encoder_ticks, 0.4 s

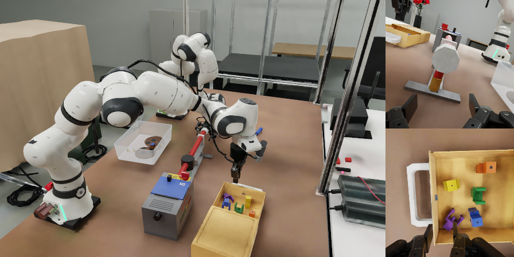R joints 1 41 33 -88 -25 121 44, 608 -210 134, 0 -1 -100, -5 -100 1, 36. L joints -52 40 32 -147 -116 80 155, 318 193 67, 0 -99 -17, -95 -6 31, 79. Camera 767 -1175 890, -31 83 -47, 94 35 0
2064,2517,2425,1045,1768,3421,2545,36,1458,2504,2413,377,724,2963,3816,79

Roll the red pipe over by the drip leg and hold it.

2041,2488,2432,999,1776,3439,2539,36,1431,2508,2434,373,715,2952,3808,78
